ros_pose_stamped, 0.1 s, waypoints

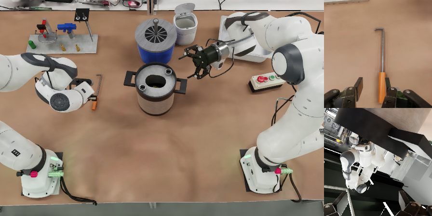R 351 -147 295, -52 86 4, -75 -43 -50, 87. L 322 320 92, 52 -5 -85, -9 -100 0, 42. Camera -288 -23 1250, 42 -2 -91, -2 -100 2
right_pose: {position: {x: 0.3511, y: -0.1468, z: 0.2948}, orientation: {x: -0.672, y: 0.174, z: 0.515, w: 0.504}}
right_gripper: {position: 0.0872}
left_pose: {position: {x: 0.3225, y: 0.3205, z: 0.0918}, orientation: {x: 0.962, y: -0.043, z: 0.270, w: 0.014}}
left_gripper: {position: 0.0424}

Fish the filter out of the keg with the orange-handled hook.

right_pose: {position: {x: 0.3524, y: -0.1514, z: 0.3002}, orientation: {x: -0.627, y: 0.230, z: 0.538, w: 0.514}}
right_gripper: {position: 0.0876}
left_pose: {position: {x: 0.3050, y: 0.3138, z: 0.0891}, orientation: {x: 0.966, y: -0.027, z: 0.259, w: 0.008}}
left_gripper: {position: 0.0422}
